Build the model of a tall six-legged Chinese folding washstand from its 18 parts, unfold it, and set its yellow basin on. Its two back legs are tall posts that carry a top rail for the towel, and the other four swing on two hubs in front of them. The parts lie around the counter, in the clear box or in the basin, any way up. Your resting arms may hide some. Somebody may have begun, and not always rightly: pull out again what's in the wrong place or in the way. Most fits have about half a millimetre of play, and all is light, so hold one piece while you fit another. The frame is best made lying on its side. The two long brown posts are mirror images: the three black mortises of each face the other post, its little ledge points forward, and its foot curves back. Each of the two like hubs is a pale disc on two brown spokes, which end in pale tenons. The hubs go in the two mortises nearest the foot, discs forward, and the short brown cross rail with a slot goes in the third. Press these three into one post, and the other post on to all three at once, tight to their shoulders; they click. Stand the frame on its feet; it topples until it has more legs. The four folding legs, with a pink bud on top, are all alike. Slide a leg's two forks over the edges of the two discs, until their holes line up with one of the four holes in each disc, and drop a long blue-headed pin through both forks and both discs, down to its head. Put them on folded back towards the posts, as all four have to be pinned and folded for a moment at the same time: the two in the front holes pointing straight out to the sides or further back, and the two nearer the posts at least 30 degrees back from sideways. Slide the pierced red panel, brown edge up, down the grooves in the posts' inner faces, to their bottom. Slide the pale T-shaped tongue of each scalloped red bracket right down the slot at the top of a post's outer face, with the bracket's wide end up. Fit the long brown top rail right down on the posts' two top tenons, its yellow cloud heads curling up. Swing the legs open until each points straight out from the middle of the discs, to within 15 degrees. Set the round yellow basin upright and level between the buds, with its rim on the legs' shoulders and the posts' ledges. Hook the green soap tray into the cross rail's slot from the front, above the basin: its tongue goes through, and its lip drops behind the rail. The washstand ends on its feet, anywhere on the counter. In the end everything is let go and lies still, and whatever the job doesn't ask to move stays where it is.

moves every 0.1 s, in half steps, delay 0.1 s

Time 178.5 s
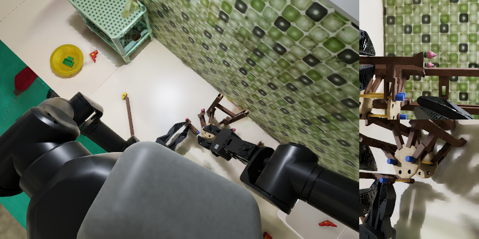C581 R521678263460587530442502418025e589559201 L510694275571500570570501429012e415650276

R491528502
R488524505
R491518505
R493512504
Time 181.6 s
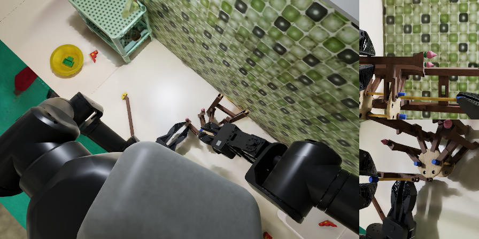C581 R519661264458586529442499418009e586549196 L510694275571500570570501429012e415650276

R500494500
hold
hold
R511496501
R524492503
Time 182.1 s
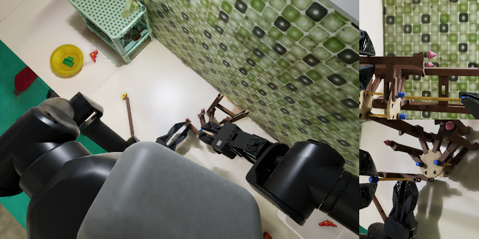C581 R519660264458586529443499418009e586548195 L510694275571500570570501429012e415650276

R546490510
R561488513
R568486515
R567484513
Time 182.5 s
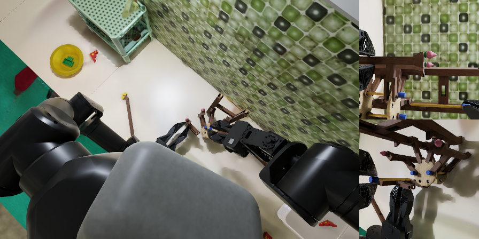C581 R527658265458586528443499418009e588548190 L510694275571500570570501429012e415650276

R557486514
R549490514
R532494512
R520496511
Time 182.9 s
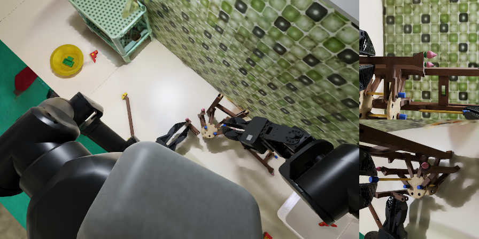C581 R538656268458586528443499418009e589548185 L510694275571500570570501429012e415650276

R512498511
R509500511
R508500509
R507500508
